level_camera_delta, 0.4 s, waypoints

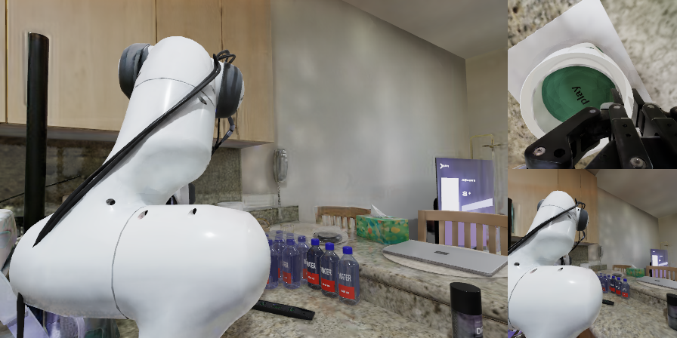R -265 316 860, 1 100 0, -92 1 39, 13. Camera 417, 0 -3 100, 100 3 0

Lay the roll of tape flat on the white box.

R502517506500500500487
